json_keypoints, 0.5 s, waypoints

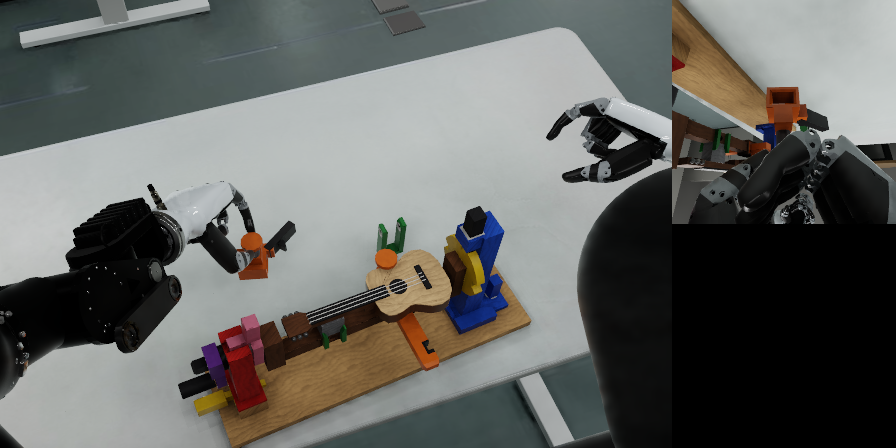R 445 -218 226, 11 98 -16, 99 -9 10, 49, tips -47 117 180, -49 184 196, -52 124 145, -72 130 134, -91 136 124. L 481 146 137, -14 -73 -67, 98 -20 2, 25, tips 52 112 185, 55 174 196, 55 125 144, 76 130 135, 96 133 126. Camera -14 172 858, 56 -15 -82, -26 -97 0
{"right": {"points": [431.7, -336.1, 244.4, 410.3, -215.1, 222.3, 478.7, -221.4, 229.2], "thumb": [-46.6, 116.6, 180.5], "index": [-49.3, 184.5, 196.1], "middle": [-52.4, 124.5, 144.9], "ring": [-71.6, 130.1, 133.8], "little": [-90.9, 136.1, 123.7]}, "left": {"points": [497.8, 232.7, 217.7, 503.2, 141.1, 137.3, 459.5, 150.0, 136.6], "thumb": [51.7, 112.5, 185.3], "index": [55.0, 174.2, 196.2], "middle": [55.1, 125.0, 144.0], "ring": [75.9, 129.7, 135.3], "little": [96.2, 133.3, 126.4]}}

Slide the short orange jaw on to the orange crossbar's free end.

{"right": {"points": [482.3, -198.3, 272.7, 409.6, -97.2, 255.4, 480.9, -74.2, 252.4], "thumb": [-46.6, 116.9, 180.4], "index": [-49.4, 184.1, 196.2]}, "left": {"points": [480.4, 171.1, 314.3, 435.5, 85.9, 242.1, 419.6, 97.9, 240.6], "thumb": [51.7, 112.3, 185.3], "index": [55.0, 174.0, 196.2]}}
